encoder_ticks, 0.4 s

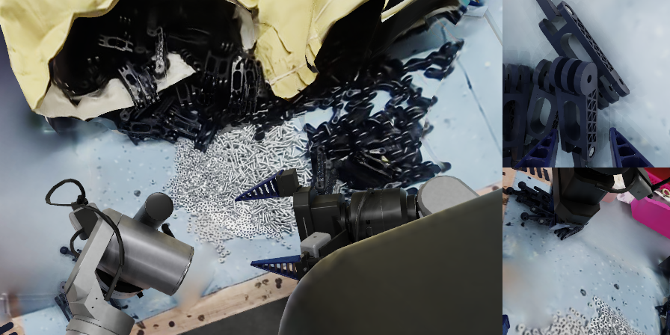R joints -2 -19 17 -81 83 -52 -48, 299 -7 130, 29 91 -31, 84 -9 53, 103. L joints -24 20 -38 -80 6 87 38, 321 231 29, 14 33 -93, 20 -93 -30, 35. Camera 126 56 998, 29 -11 -95, -36 -93 0
2031,1833,2245,1124,2993,1454,1507,103,1770,2281,1619,1136,2119,3041,2475,35

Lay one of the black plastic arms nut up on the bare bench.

2031,1833,2245,1124,2993,1454,1507,103,1765,2282,1619,1153,2121,3030,2478,36
